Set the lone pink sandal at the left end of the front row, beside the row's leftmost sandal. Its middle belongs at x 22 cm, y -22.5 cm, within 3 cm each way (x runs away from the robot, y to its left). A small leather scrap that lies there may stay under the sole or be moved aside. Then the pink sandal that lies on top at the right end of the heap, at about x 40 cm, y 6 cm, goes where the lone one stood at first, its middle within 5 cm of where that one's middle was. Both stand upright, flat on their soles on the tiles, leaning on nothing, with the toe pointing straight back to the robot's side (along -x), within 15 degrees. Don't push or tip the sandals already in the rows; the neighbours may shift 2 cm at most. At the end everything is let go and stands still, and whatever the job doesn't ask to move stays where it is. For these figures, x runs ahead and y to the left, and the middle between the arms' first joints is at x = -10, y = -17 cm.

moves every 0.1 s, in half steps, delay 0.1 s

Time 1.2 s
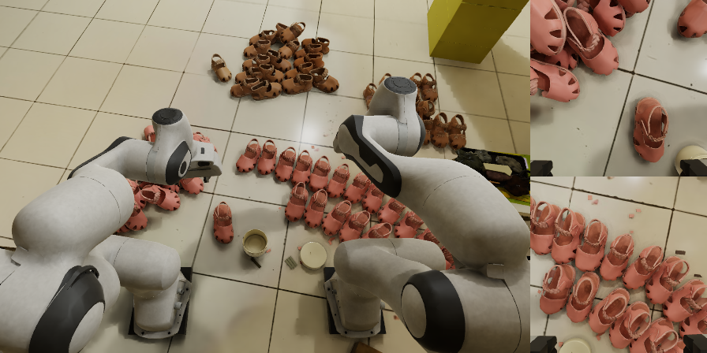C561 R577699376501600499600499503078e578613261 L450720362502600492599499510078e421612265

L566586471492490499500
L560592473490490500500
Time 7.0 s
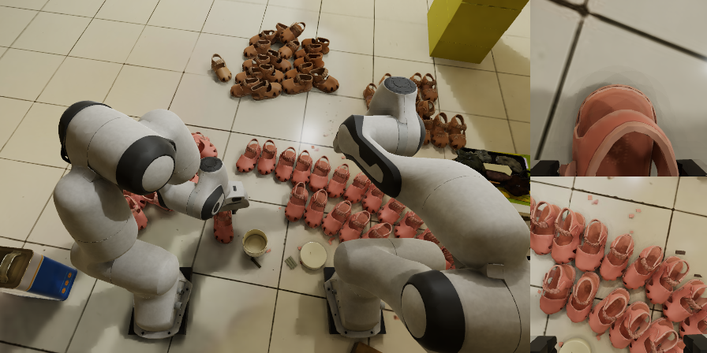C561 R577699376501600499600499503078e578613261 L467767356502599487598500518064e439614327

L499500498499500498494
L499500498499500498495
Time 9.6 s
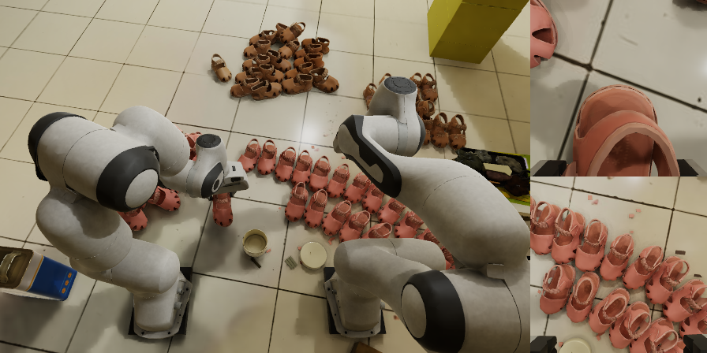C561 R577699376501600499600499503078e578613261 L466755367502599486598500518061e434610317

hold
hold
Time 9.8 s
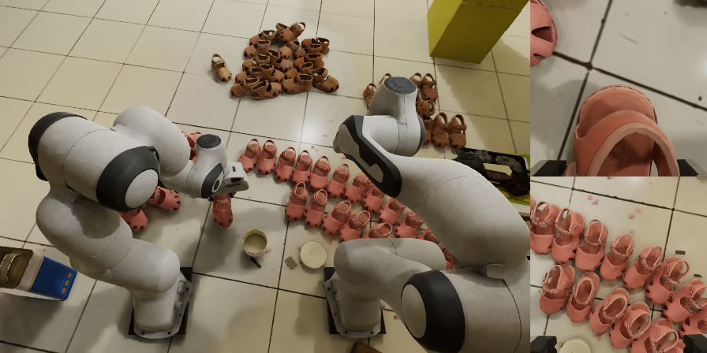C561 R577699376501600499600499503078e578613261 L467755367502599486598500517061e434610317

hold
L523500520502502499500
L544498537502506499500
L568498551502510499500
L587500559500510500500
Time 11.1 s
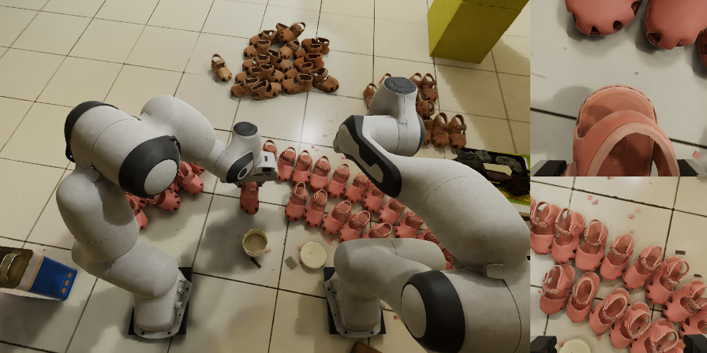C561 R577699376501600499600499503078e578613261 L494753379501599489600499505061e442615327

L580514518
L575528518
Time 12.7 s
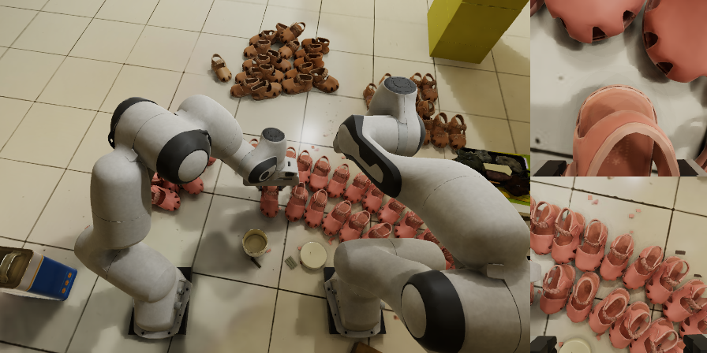C561 R577699376501600499600499503078e578613261 L510765381500599486600501502061e452626339

L517510512
L517510512
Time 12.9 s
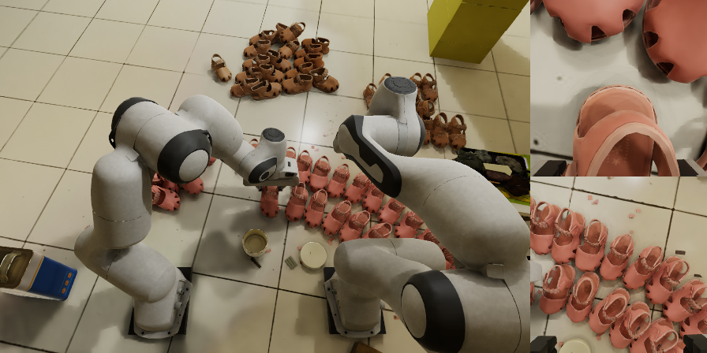C561 R577699376501600499600499503078e578613261 L511765381500599486600501502061e452626340

L513510510
L511510507
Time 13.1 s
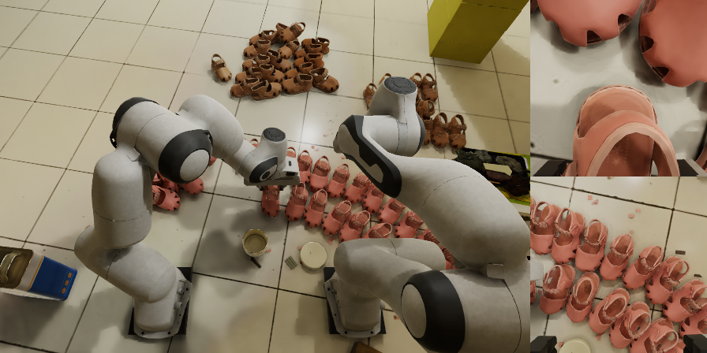C561 R577699376501600499600499503078e578613261 L512765382500599486600500503061e453627340

L505506503
hold
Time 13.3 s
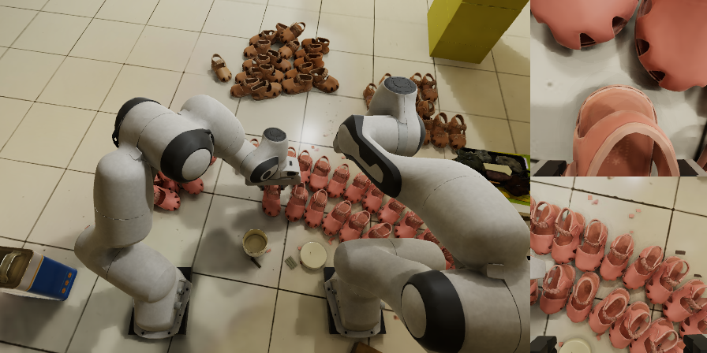C561 R577699376501600499600499503078e578613261 L512766382500599486600500503061e453628341

hold
hold
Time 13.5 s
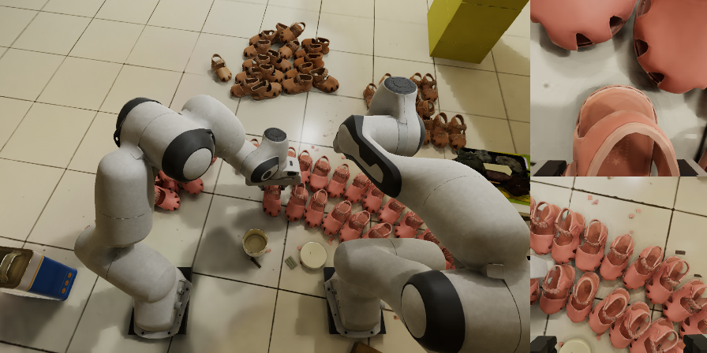C561 R577699376501600499600499503078e578613261 L513766382501599486600500503061e453628341

L499496498
L499496498
L499496498
L499496498
L499496498
L499496498
L499496498
L499496498500500500517
L499496498500500500517
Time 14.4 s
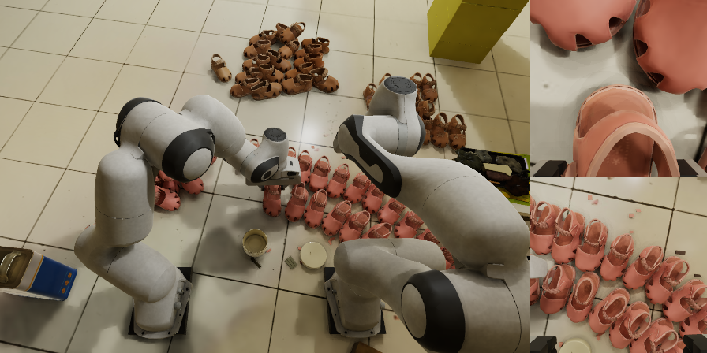C561 R577699376501600499600499503078e578613261 L513766382501599486600500503066e453628341

L499496498500500500512
hold
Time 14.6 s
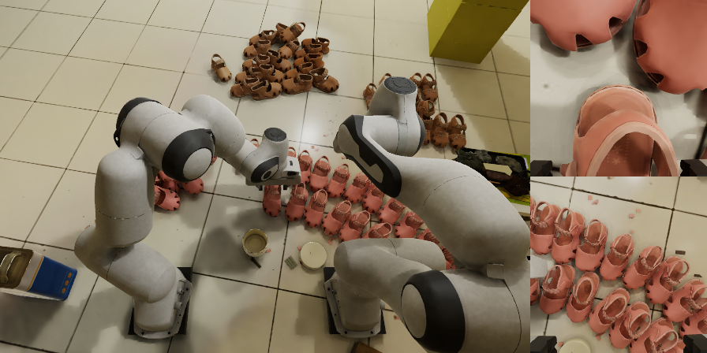C561 R577699376501600499600499503078e578613261 L513766382501599486600500503078e453628341

hold
hold
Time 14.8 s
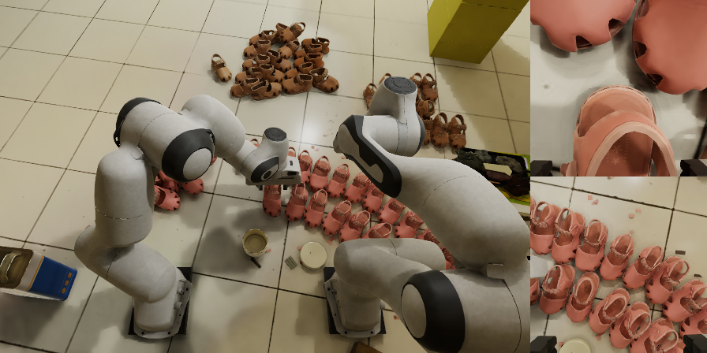C561 R577699376501600499600499503078e578613261 L513766383501599486600500503078e453628341

L498500497
L498500497
L498500497
L498500497
L498500497
L498500497
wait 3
L497470502
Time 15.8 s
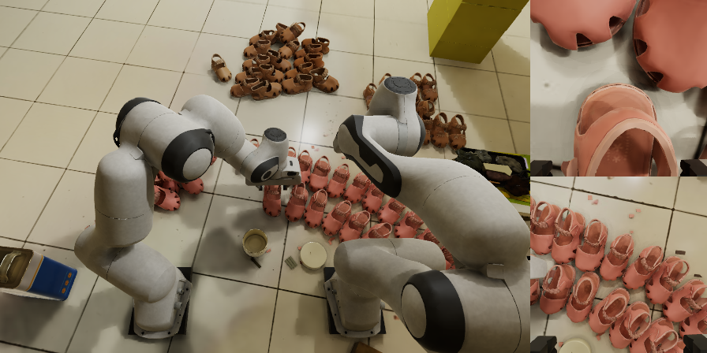C561 R577699376501600499600499503078e578613261 L513766382501599486600500503078e453628341

L494440505
L474402513503492500500
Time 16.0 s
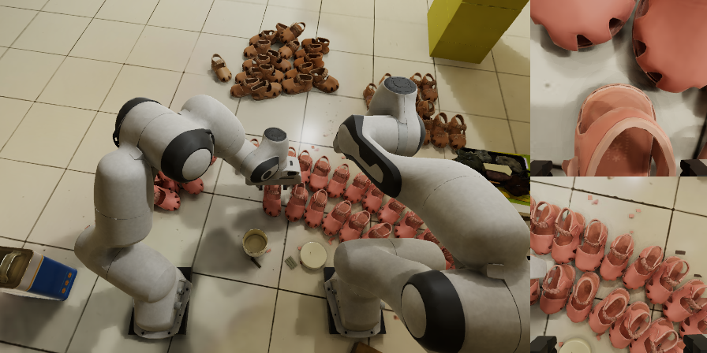C561 R577699376501600499600499503078e578613261 L513764383501599486600500503078e452626340

L455374520507486499500
L433386525512474499500
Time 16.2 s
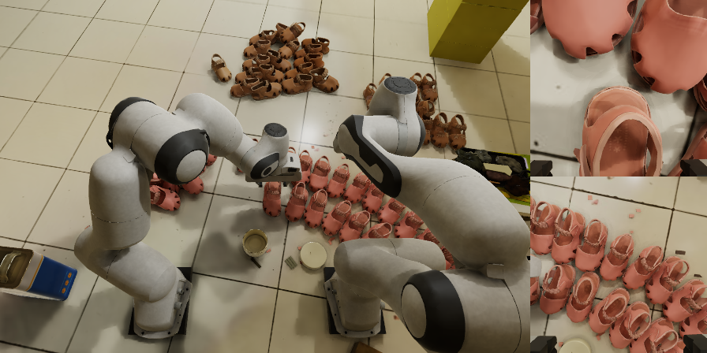C561 R577699376501600499600499503078e578613261 L511757385501599488600500505078e449622336

L418410526513468497500
L421442519512468499500
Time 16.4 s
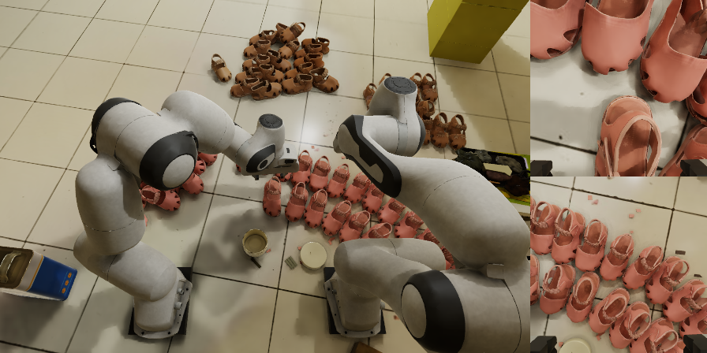C561 R577699376501600499600499503078e578613261 L506748388502600493599499512078e445618330

L419460520513466497500
L420466524515464496500
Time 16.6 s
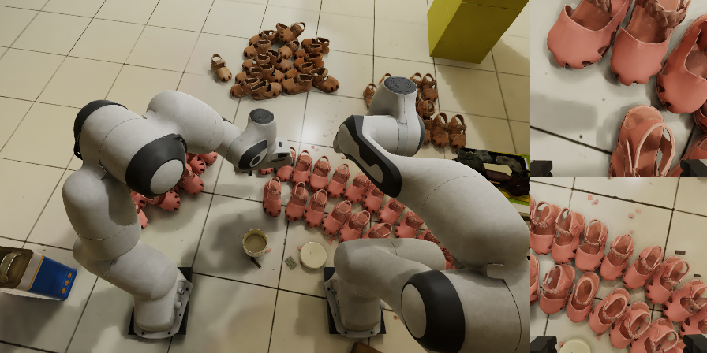C561 R577699376501600499600499503078e578613261 L500744389502600496598499520078e442615326

L432472523513466495500
L428468525516466495500
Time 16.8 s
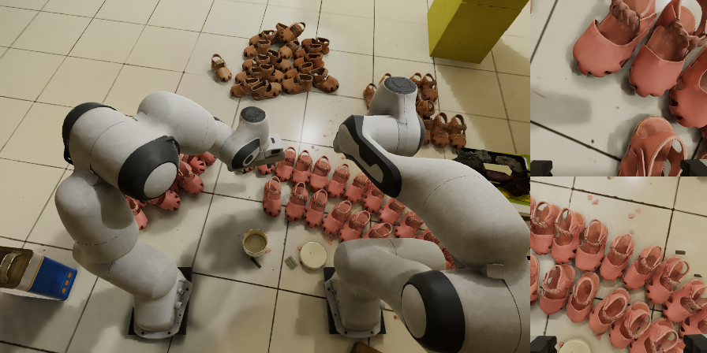C561 R577699376501600499600499503078e578613261 L495742391503600499596498529078e440613324

L425466531518464494500
L433468527518468494500
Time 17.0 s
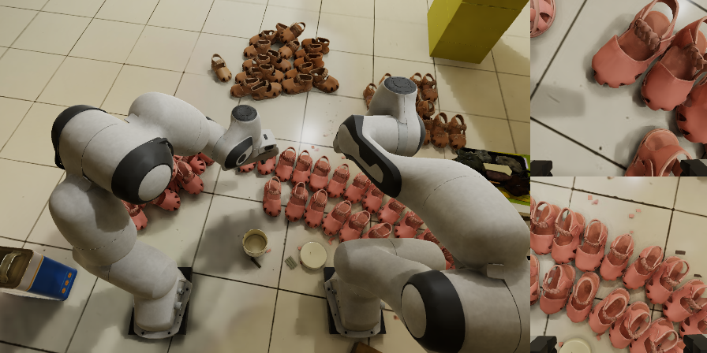C561 R577699376501600499600499503078e578613261 L490740393504600503593495537078e437612321

L427468529519468495500
L421470532520466497500
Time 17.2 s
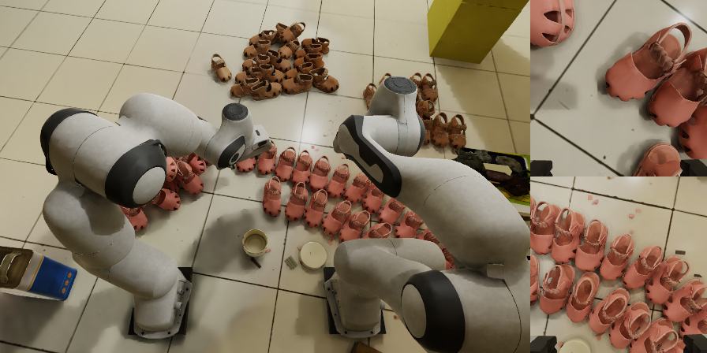C561 R577699376501600499600499503078e578613261 L484738395504600507589493545078e435611318

L428474531518468496500
L423476532518468496500
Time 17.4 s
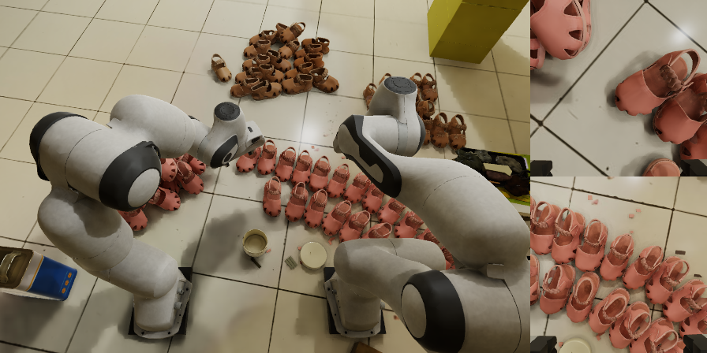C561 R577699376501600499600499503078e578613261 L479735398504599512585490552078e433610316

L420478534518466496500
L425482533518468496500
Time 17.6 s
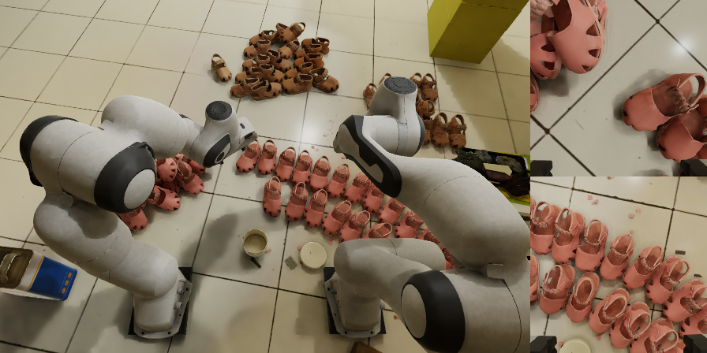C561 R577699376501600499600499503078e578613261 L473734400503599516580488558078e431609315

L420486534518468496500
L417490537518468496500
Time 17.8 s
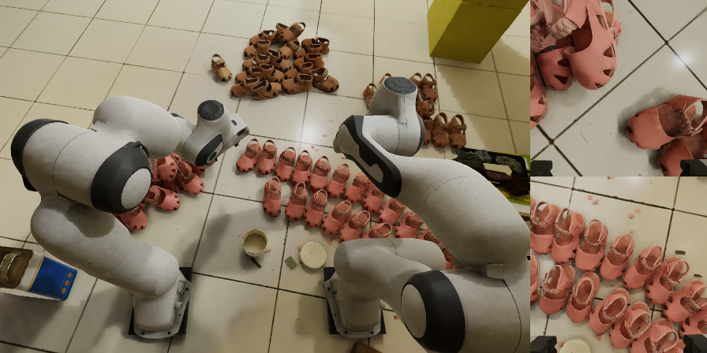C561 R577699376501600499600499503078e578613261 L467732403502598521575485564078e430609314

L420494537518470496500
L418498538518470496500
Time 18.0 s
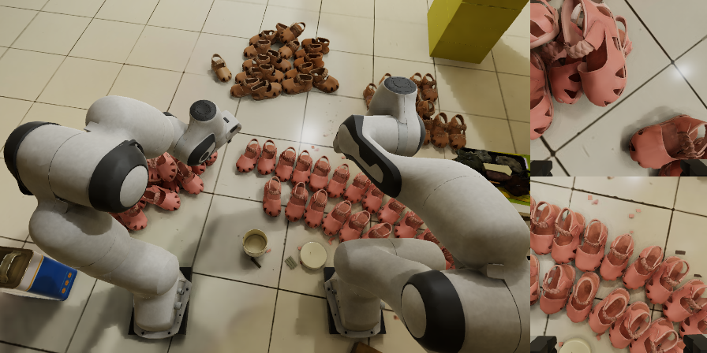C561 R577699376501600499600499503078e578613261 L461732405500597525569482570078e428608313

L424502536518470496500
L432504533515474496500
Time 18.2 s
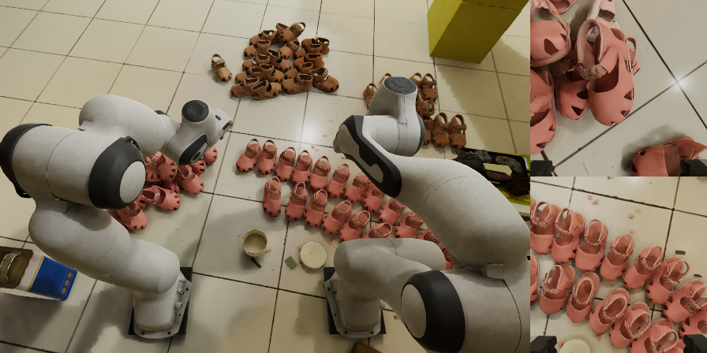C561 R577699376501600499600499503078e578613261 L455731408498596529564479574078e427608314

L442506530512478496500
L463508524508484497500
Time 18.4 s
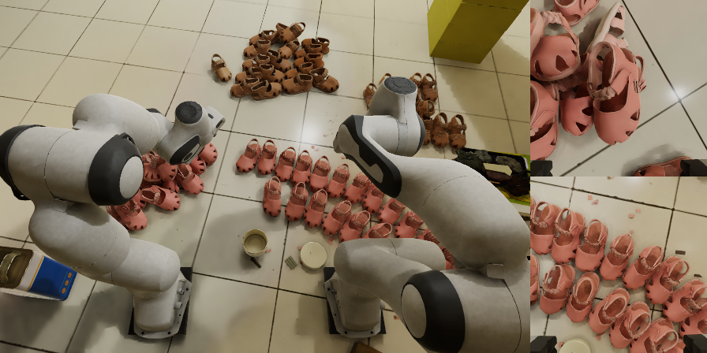C561 R577699376501600499600499503078e578613261 L450731410497595532559476577078e426608314

L470510521508488497500
L476512521506490498500
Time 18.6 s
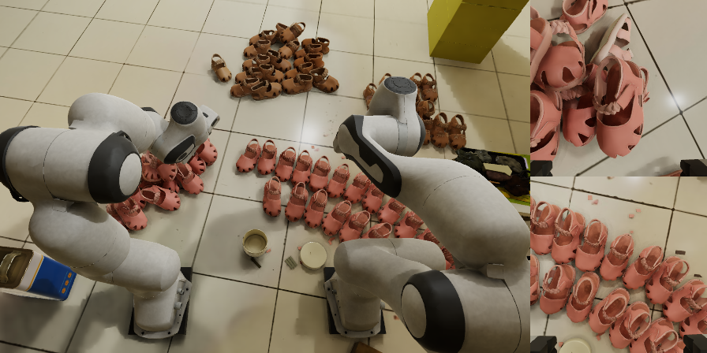C561 R577699376501600499600499503078e578613261 L447731410496594533556475579078e425608314

L476512521505492496500
L477514523505492496500
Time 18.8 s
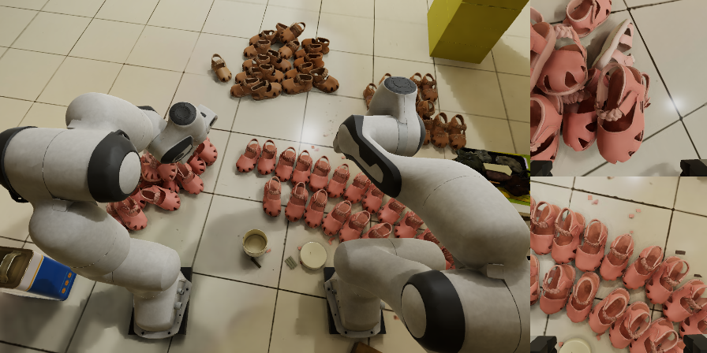C561 R577699376501600499600499503078e578613261 L446731411495594534554474580078e425608314

L478514524505494496500
L480514523505494496500
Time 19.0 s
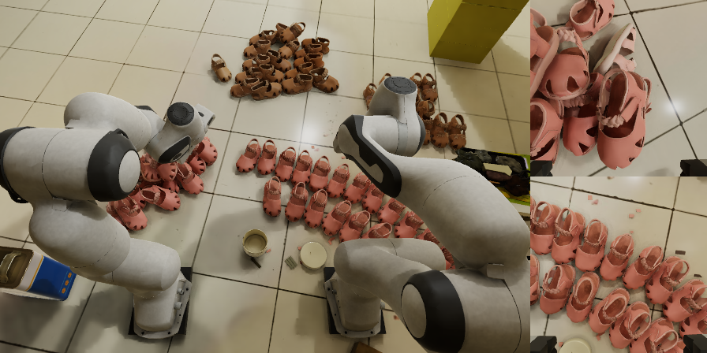C561 R577699376501600499600499503078e578613261 L444731411495593535552472581078e424608314

L480514523503494498500
L481514525503494498500
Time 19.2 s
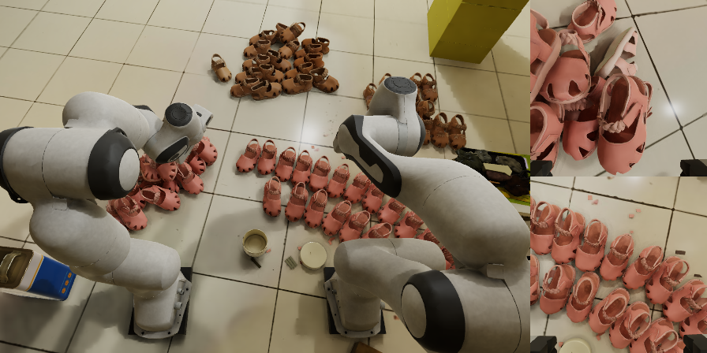C561 R577699376501600499600499503078e578613261 L443731411495593536550472582078e424608315

L487514523
L493512523
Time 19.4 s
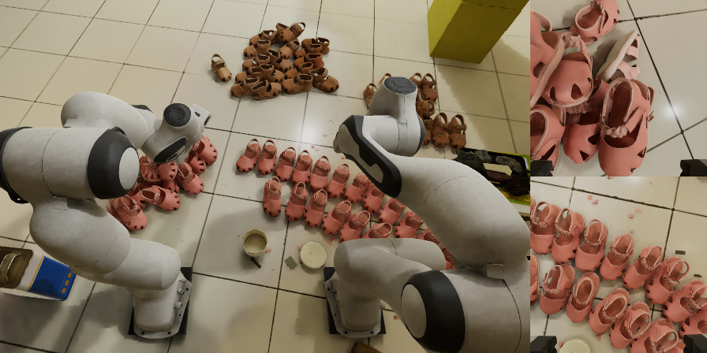C561 R577699376501600499600499503078e578613261 L441731412494593536549471582078e424608315

L497512522
L497512522
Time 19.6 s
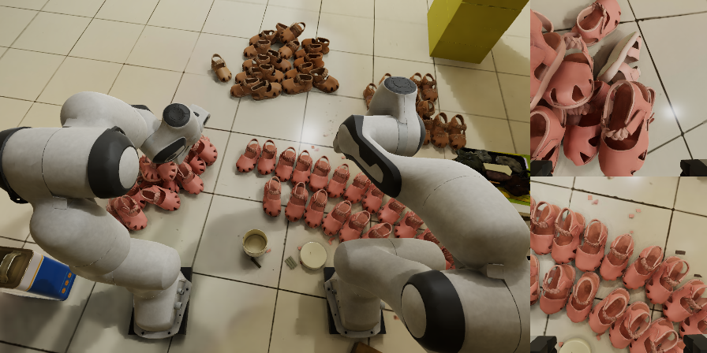C561 R577699376501600499600499503078e578613261 L441731412494593536549471582078e424608315

L497512522
L497512522
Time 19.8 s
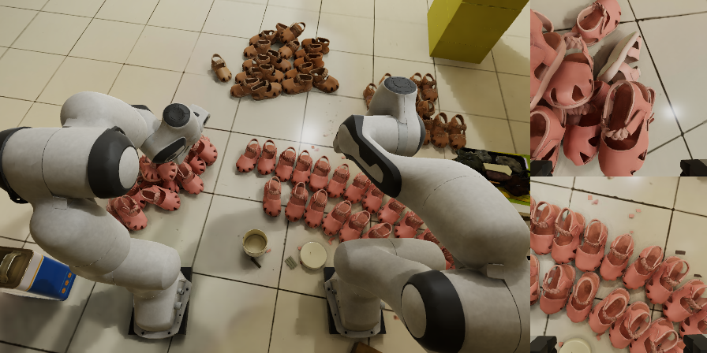C561 R577699376501600499600499503078e578613261 L441731412494593536549471582078e424609315

L499512521
L500510516
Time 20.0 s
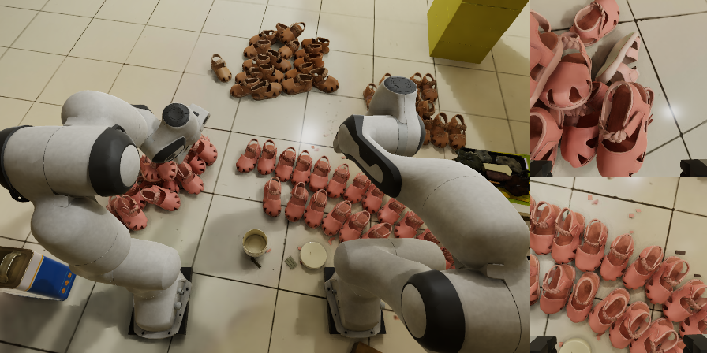C561 R577699376501600499600499503078e578613261 L441732413495593537549470582078e424609317

L500506510
L501500504
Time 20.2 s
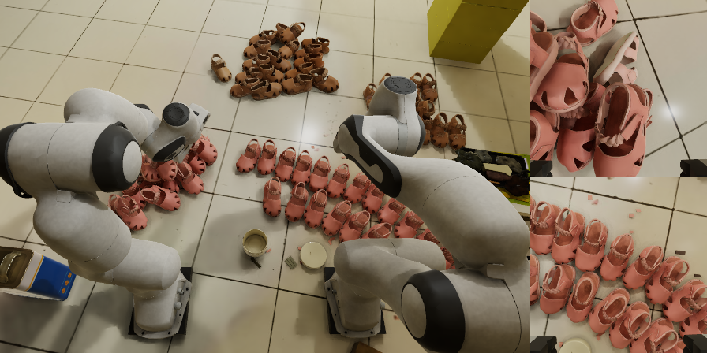C561 R577699376501600499600499503078e578613261 L441733414495593537549470582078e424610319

hold
L499494498
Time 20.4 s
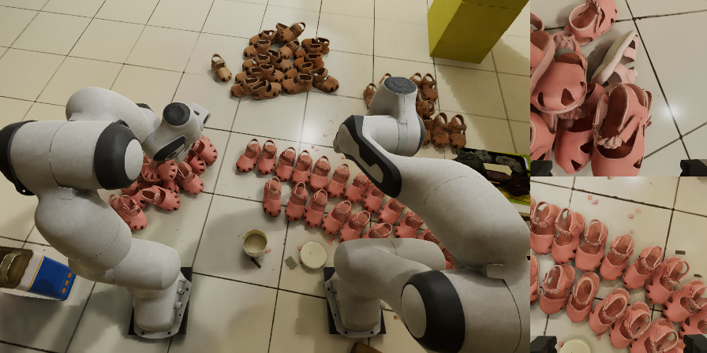C561 R577699376501600499600499503078e578613261 L441733415495593537549470582078e424610319

L500496497
L499496496
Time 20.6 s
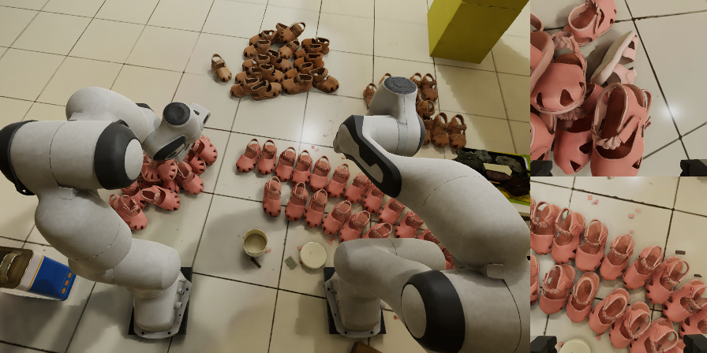C561 R577699376501600499600499503078e578613261 L441733415495593537549470582078e424610319

L499496496
L499496496
L499496496
L499496496
L499496496
L493518508
L486542521
L483562531500502500500
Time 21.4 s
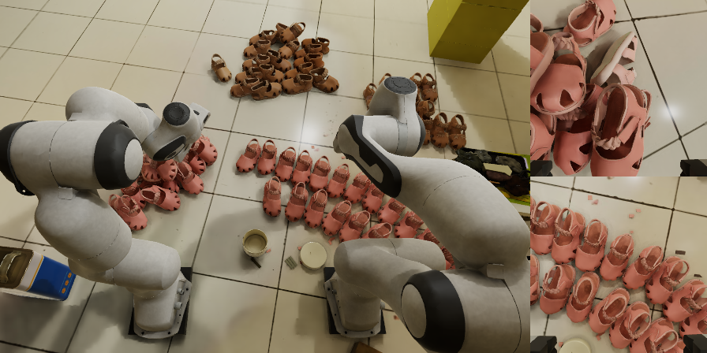C561 R577699376501600499600499503078e578613261 L440734415495593537549470582078e424610320

L485576539
L493580543
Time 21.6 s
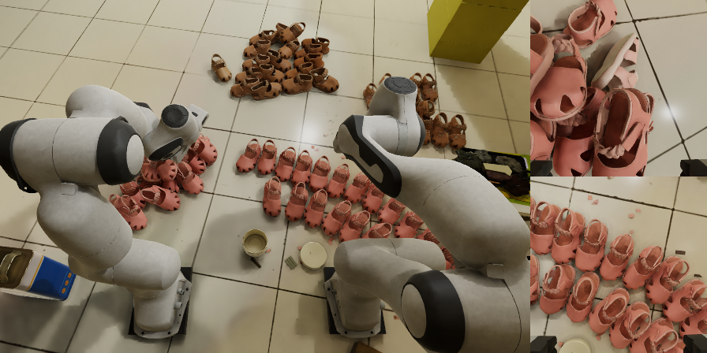C561 R577699376501600499600499503078e578613261 L438737416495592538549470581078e424611324

L499574541
L506558536
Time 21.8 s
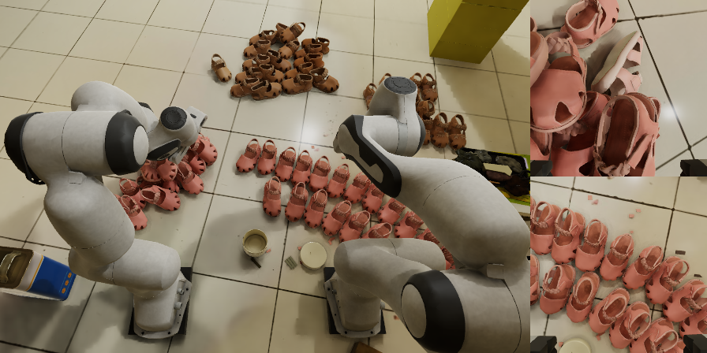C561 R577699376501600499600499503078e578613261 L437742418495593537549470582078e425614329

L507548532
L508540529
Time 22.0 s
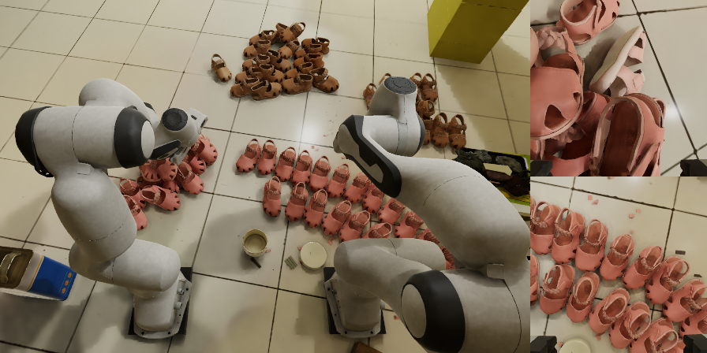C561 R577699376501600499600499503078e578613261 L437745419495593537549470582078e426615333

L507534525
L506534523
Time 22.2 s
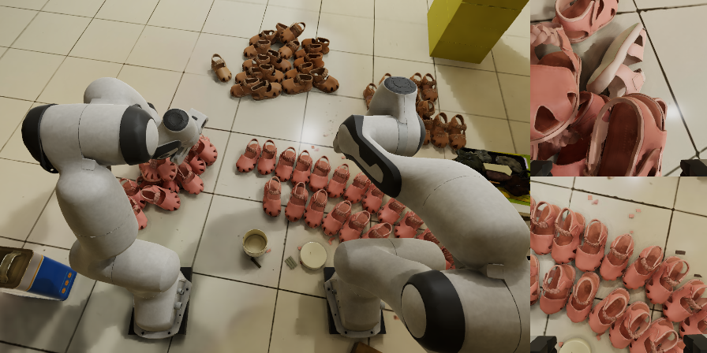C561 R577699376501600499600499503078e578613261 L437746420495593537549470582078e426617335

L507534522
L506534521
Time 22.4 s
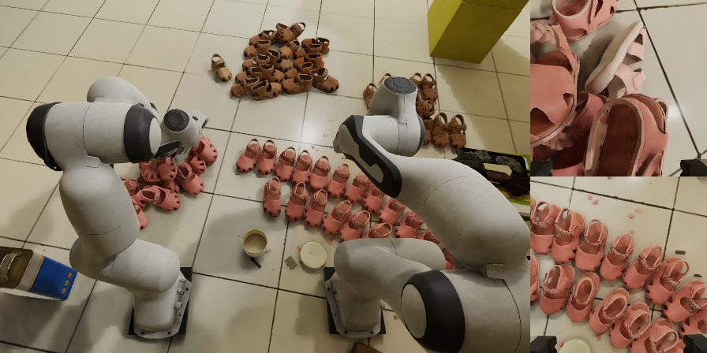C561 R577699376501600499600499503078e578613261 L437748421495593537549470582078e427618337

L506534521
L506528518
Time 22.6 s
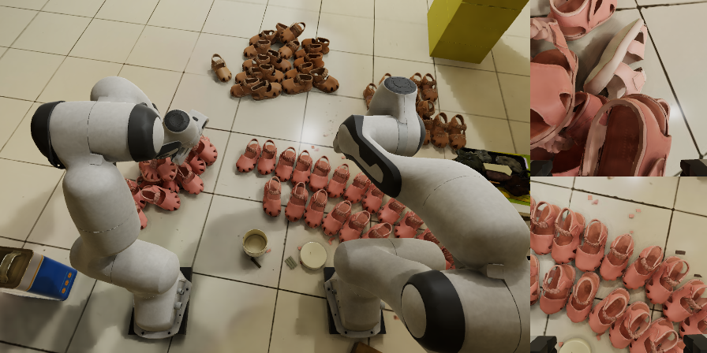C561 R577699376501600499600499503078e578613261 L437749421495593537549470582078e428619338

L506522518
L507516515
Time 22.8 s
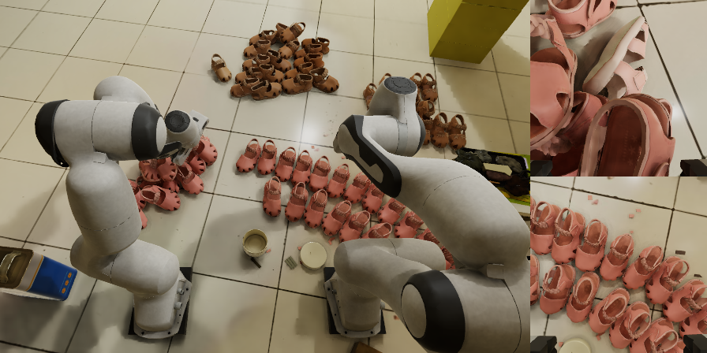C561 R577699376501600499600499503078e578613261 L437750422495593537549470582078e429619339

L505514513
L505512513
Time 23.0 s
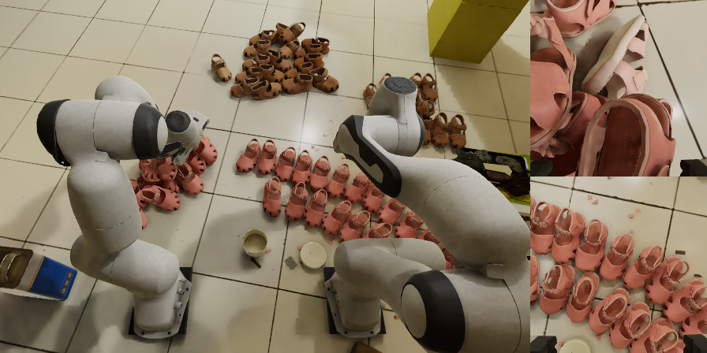C561 R577699376501600499600499503078e578613261 L437750422495593537549470582078e429619339

L507512512
L506512511
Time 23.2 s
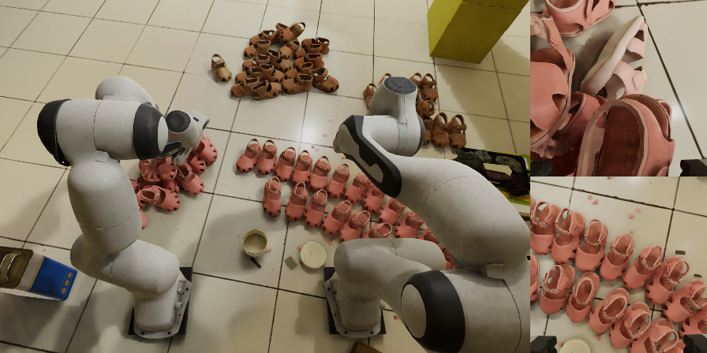C561 R577699376501600499600499503078e578613261 L437751423495593537549470582078e429620340

L503510508
L501506504
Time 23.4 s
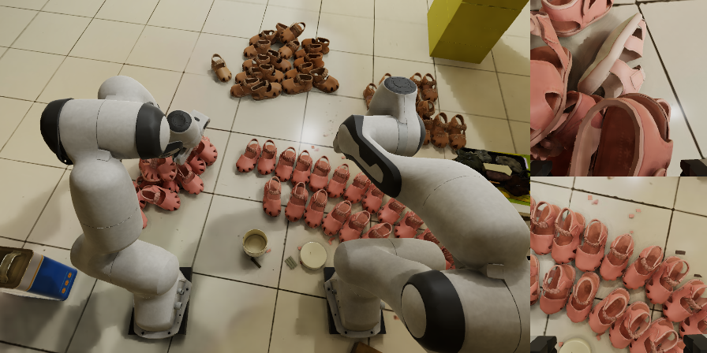C561 R577699376501600499600499503078e578613261 L438752423495593537550470582078e430621341

hold
hold
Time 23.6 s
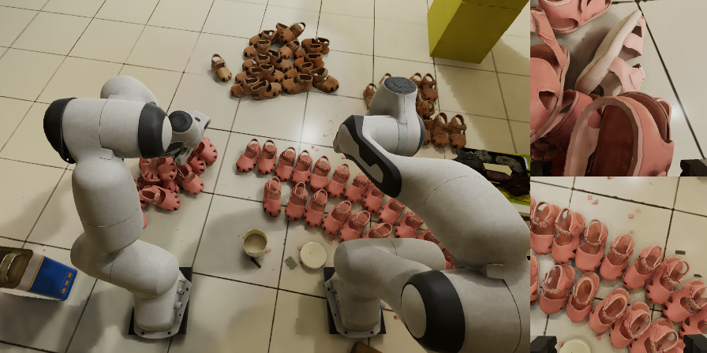C561 R577699376501600499600499503078e578613261 L438752424495593537550470582078e430621342

hold
L499496498
